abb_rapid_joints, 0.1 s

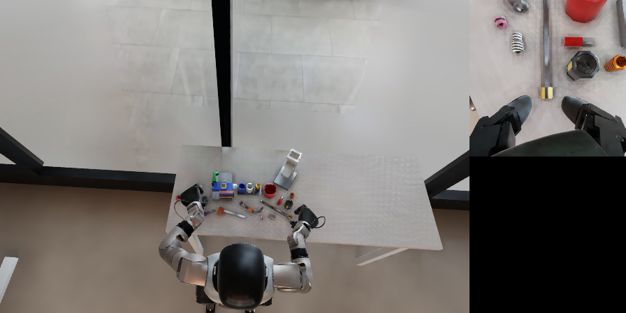R joints -3 -24 7 1 -32 45 1, 284 -232 32, 23 41 -88, 88 -48 1, 33, tips -12 62 129, -13 104 126, -47 42 59. L joints -29 39 -43 5 -11 53 32, 341 179 53, 24 -37 -90, 92 39 9, 40, tips 9 59 125, 9 108 133, 45 42 56. Camera -99 14 1254, 48 3 -88, 6 -100 1
T_ROB_R: MoveAbsJ [-3.3,-24.2,7.1,0.7,-32.2,44.7,1.3], vmax, fine, tool0;
T_ROB_R: g_MoveTo 33.3;
T_ROB_R: Set_thumb [-12.1,62.4,128.5];
T_ROB_R: Set_index [-13.3,104.0,126.5];
T_ROB_R: Set_middle [-47.4,41.9,59.0];
T_ROB_L: MoveAbsJ [-29.0,38.8,-42.6,4.7,-11.2,53.3,31.6], vmax, fine, tool0;
T_ROB_L: g_MoveTo 40.4;
T_ROB_L: Set_thumb [8.5,59.4,125.3];
T_ROB_L: Set_index [9.4,107.7,132.6];
T_ROB_L: Set_middle [45.1,41.8,55.6];

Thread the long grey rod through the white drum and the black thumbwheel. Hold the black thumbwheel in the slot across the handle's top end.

T_ROB_R: MoveAbsJ [-3.5,-24.0,8.2,0.4,-33.1,45.2,1.1], vmax, fine, tool0;
T_ROB_R: g_MoveTo 29.8;
T_ROB_R: Set_thumb [-12.2,62.2,128.6];
T_ROB_L: MoveAbsJ [-27.8,37.3,-41.7,7.7,-10.9,49.9,33.1], vmax, fine, tool0;
T_ROB_L: g_MoveTo 47.4;
T_ROB_L: Set_thumb [8.3,60.1,125.2];
T_ROB_L: Set_index [9.2,106.9,132.4];
